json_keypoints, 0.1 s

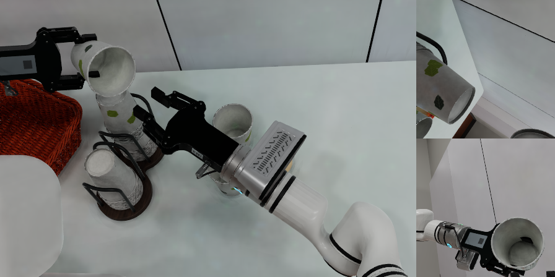R 353 -8 265, 53 83 20, 85 -51 -15, 32. L 421 89 291, 31 -89 -34, 56 -12 82, 49. Camera 5 -195 806, 47 16 -87, 7 -99 -15
{"right": {"points": [289.6, -107.4, 240.9, 330.6, 5.1, 268.3, 375.1, -21.4, 260.7]}, "left": {"points": [384.1, 195.6, 331.8, 440.9, 85.1, 319.1, 401.9, 93.5, 262.2]}}

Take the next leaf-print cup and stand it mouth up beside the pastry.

{"right": {"points": [308.2, -111.2, 262.4, 348.7, -1.5, 300.2, 394.0, -28.2, 291.4]}, "left": {"points": [384.4, 195.4, 333.4, 431.1, 88.9, 301.0, 412.0, 89.1, 283.4]}}
